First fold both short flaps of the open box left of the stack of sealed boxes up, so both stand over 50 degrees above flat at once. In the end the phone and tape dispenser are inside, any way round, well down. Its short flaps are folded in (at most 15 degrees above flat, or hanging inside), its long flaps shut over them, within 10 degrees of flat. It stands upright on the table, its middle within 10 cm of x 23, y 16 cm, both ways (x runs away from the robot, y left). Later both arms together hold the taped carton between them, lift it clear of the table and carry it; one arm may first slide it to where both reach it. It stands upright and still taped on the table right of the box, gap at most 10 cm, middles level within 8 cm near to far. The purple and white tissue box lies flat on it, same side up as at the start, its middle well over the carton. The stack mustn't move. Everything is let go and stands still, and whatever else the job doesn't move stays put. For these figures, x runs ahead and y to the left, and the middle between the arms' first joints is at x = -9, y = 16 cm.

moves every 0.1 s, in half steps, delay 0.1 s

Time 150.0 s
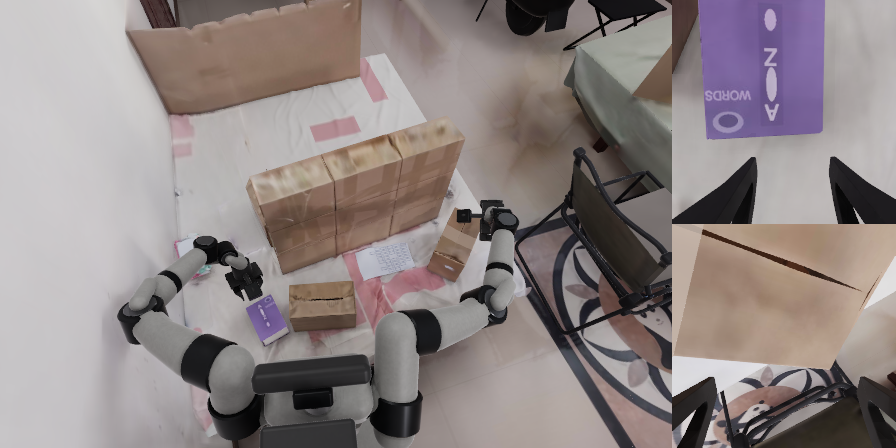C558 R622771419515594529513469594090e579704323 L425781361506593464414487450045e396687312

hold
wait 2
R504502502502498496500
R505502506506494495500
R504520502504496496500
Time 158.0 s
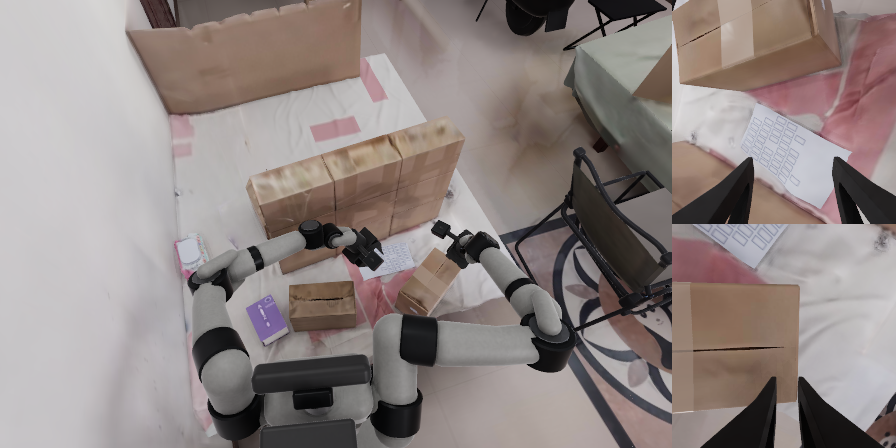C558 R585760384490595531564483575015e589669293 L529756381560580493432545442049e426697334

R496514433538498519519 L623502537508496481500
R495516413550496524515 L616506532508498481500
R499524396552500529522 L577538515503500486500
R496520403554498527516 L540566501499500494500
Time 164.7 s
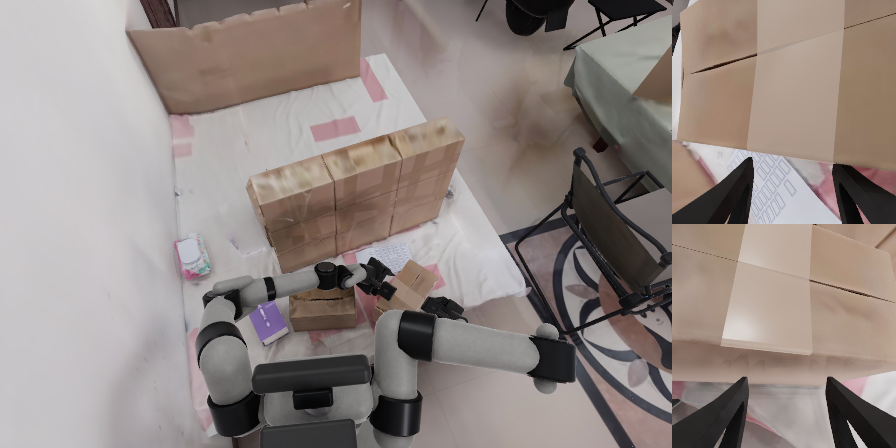C558 R564773351456562565558464574049e588668285 L537772372570571510451558435049e425713331

R513400493 L487406511
R513442491 L488450503
R509484493 L488492505
R497506492 L492514497
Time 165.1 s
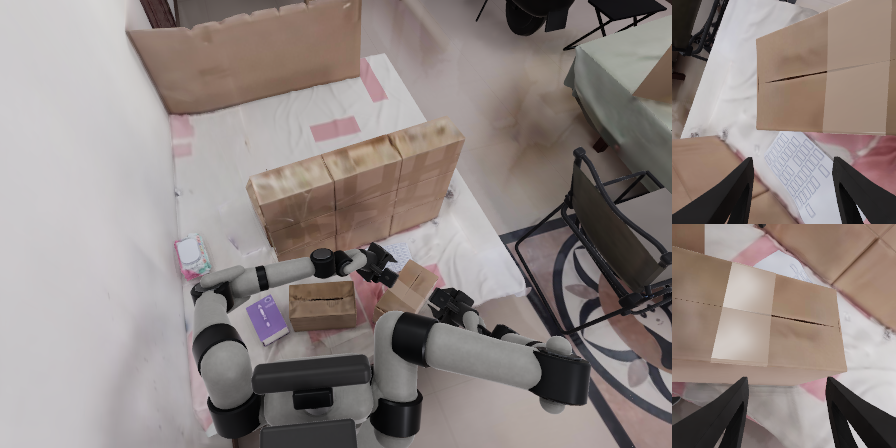C558 R566759351456561566557463573049e584657278 L537758374571570512452560436049e422707332

R499508492 L494514496
R499508492 L494514496
R499508492 L494514496
R499506494 L494512497
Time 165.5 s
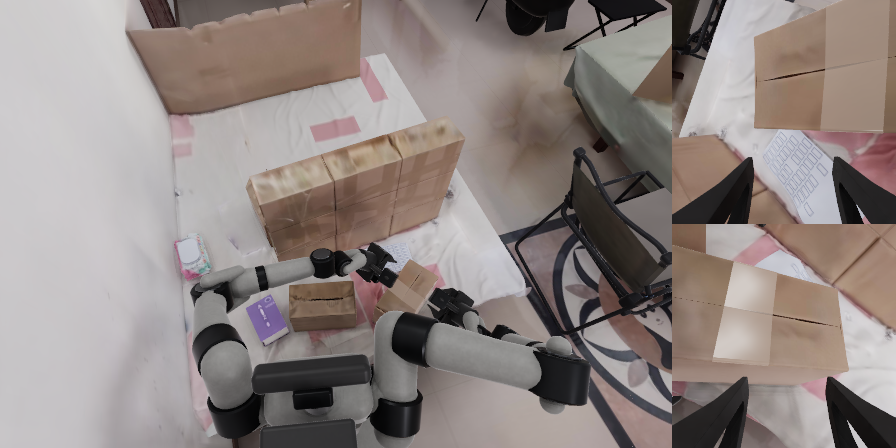C558 R566760351456561565557463573049e584657278 L537759373570570511451559436049e422707332

R498504496 L496506500
L498504500
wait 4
Le507472507
Le515444513
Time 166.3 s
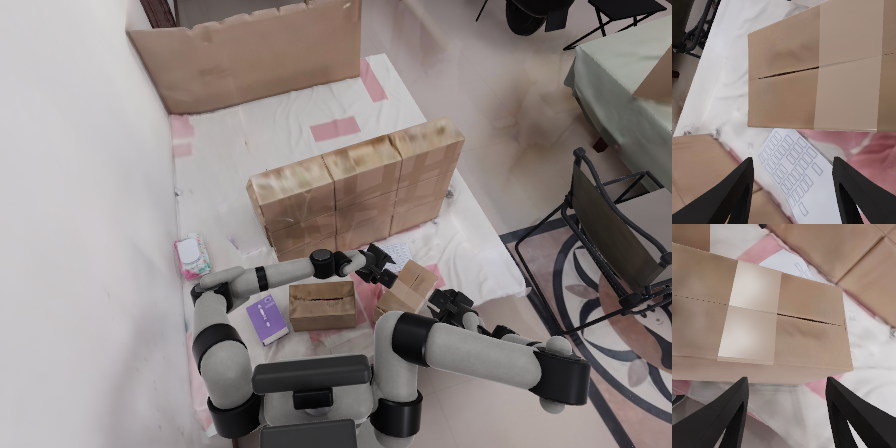C558 R566760350455562565557464574049e584657278 L535762373569572510451556433049e423704332

L501490508e521426514
L507480507e525432512
L502494500
L494508501
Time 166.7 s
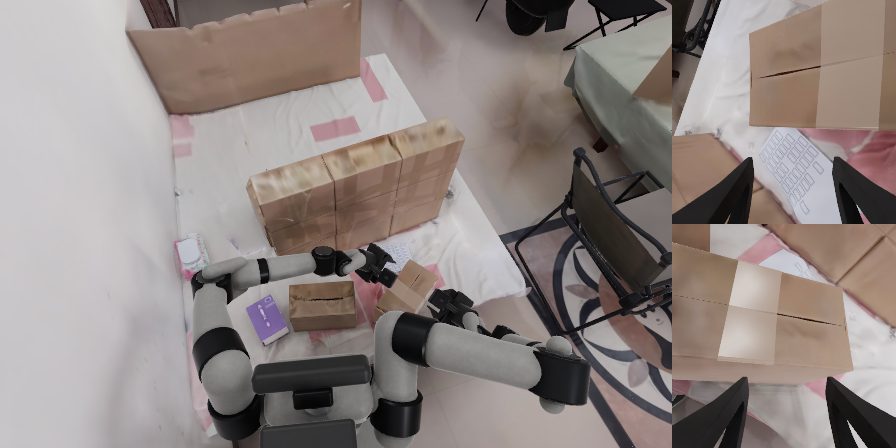C558 R566760350455562565557464574049e584657278 L536759373569571510450558435049e425697333

L494506503
L496502502
L498496504
L500498504
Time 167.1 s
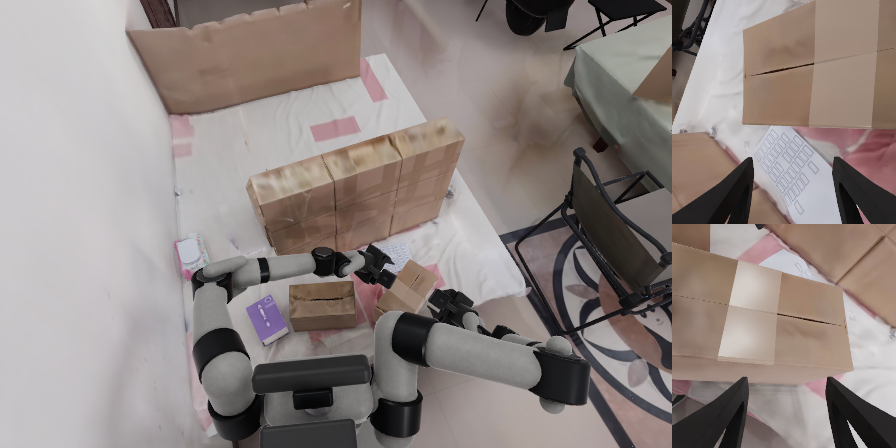C558 R566760350455562565557464574049e584657278 L535760374569571511451557434049e425695334

L500502498
L500502498
hold
hold
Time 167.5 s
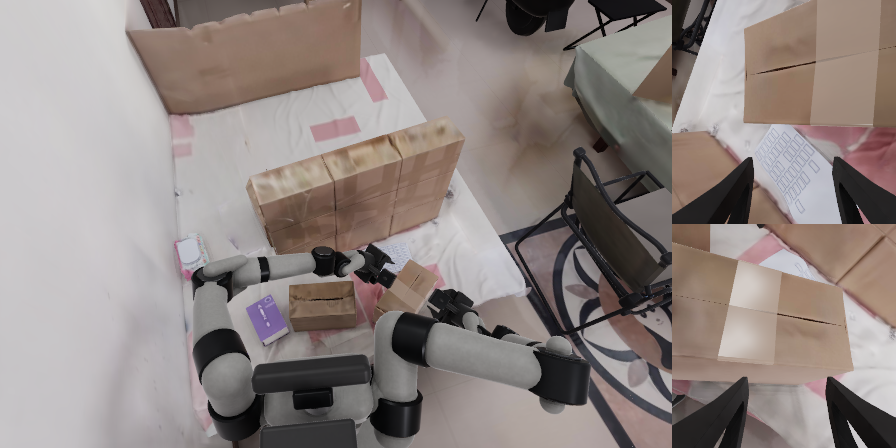C558 R566760350455562565557464574049e583657278 L535760374569571511451557434049e425693333

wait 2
R470484495499494494500 L469480491496504506500
R439466489499488490500 L439458483491506509500
R401470487501480486492 L397466481490508517500
R395494485500478480492 L375486481488508519500
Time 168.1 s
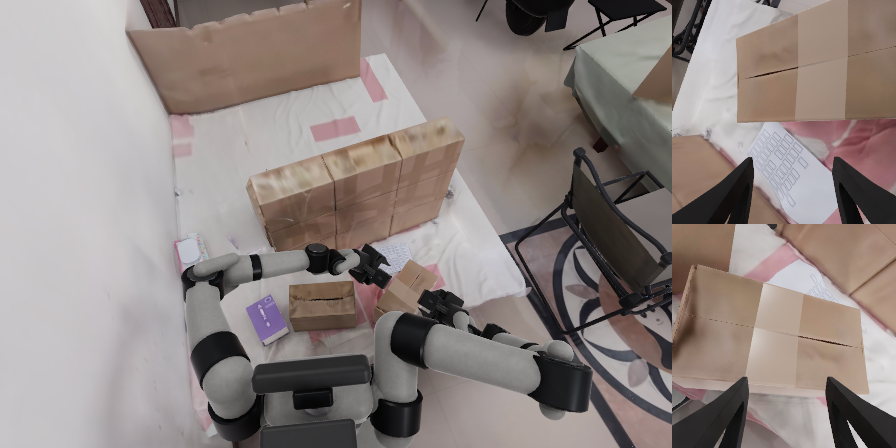C558 R554757347454566559548463579046e582655276 L526755370566575504445551434049e419687330

R383504484500476482490 L366496476486508521500
R382502490502476482495 L366502470484508523500
R381504488502476480492e522544496 L370498469486508521500
R375502485502476482494e528564506 L370496469486508521500
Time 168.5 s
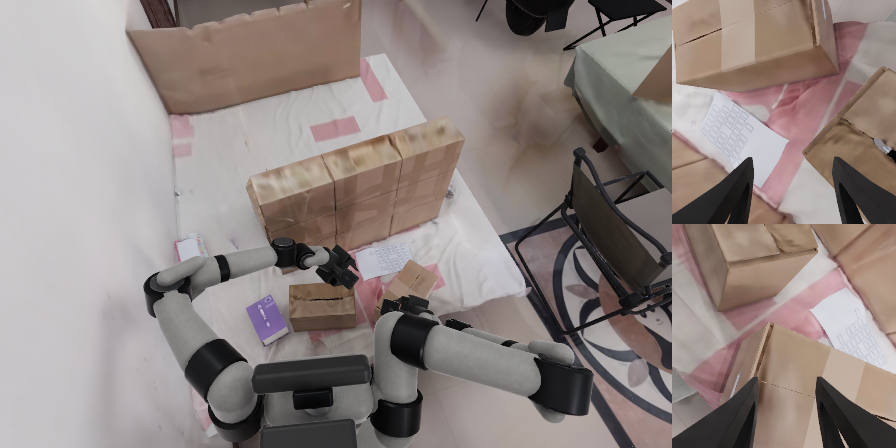C558 R533761342455574549531461587035e582656275 L503755365556583493435538434049e408678321

R395492503507476487494 L370496467484508521500
R419484513509480491500 L372496471484508521500
R434494502505484490500 L373502477486510521496
R434494500505486490500 L373512487486508521500
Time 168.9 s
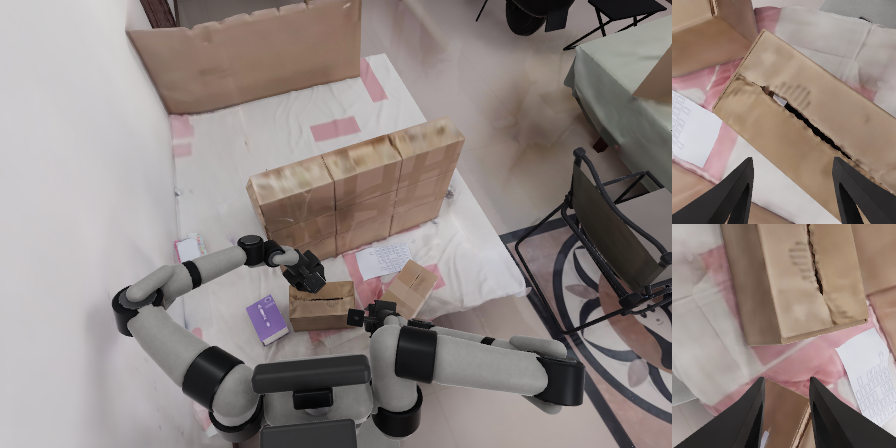C558 R513763339456580541513460591028e586667283 L475754357541589478425519437048e400671311

R434494502505486492495 L376524497484508523500
R432496498503486492495 L379534504482510523500
R434496498505486492494 L386546516482512523500
R432496498505484492500 L391554525482512525500
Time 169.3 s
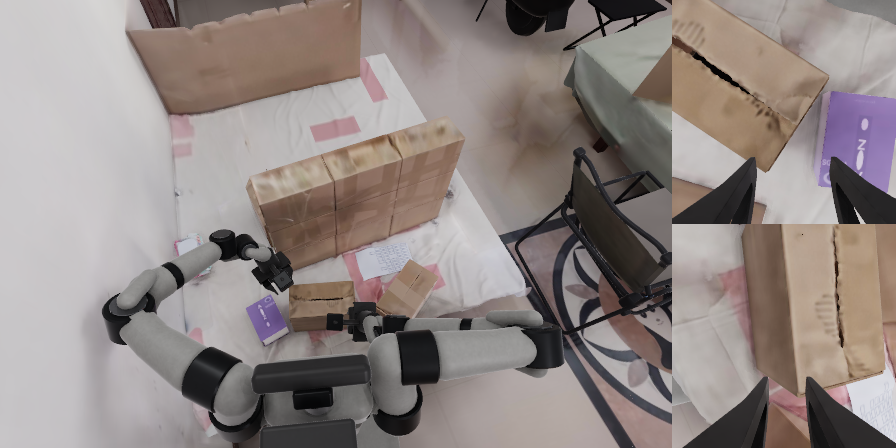C558 R502763337458583537503460592022e585672296 L453759358527591467420502440045e399672309

R432498498503486492500 L401562532480514524500
R430498498503486492500 L405566532480514522500
R431502488501486492495 L428574524484510519500
R433502490501486492495 L451582512487508513500
